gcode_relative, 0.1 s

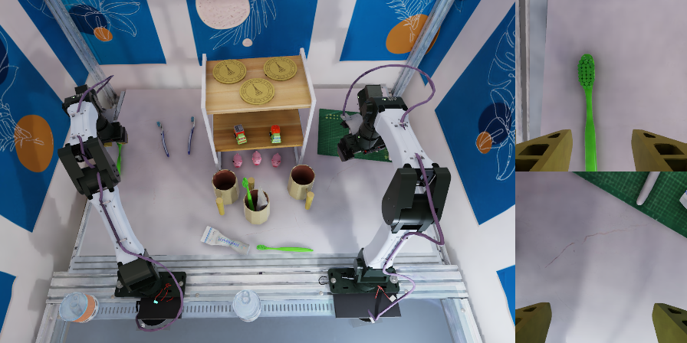R 355 -314 161, 13 -1 -99, 31 -95 5, 67. L 479 498 69, 16 2 -99, 16 -99 1, 38. Camera -164 -7 960, 50 0 -87, -2 -100 -1

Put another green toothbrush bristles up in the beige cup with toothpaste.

T1 G91 G1 X0.0 Y0.0 Z0.0 A0.0 B0.0 C0.0 S67.1
T2 G91 G1 X1.0 Y1.4 Z-1.4 A0.0 B0.0 C0.0 S39.0
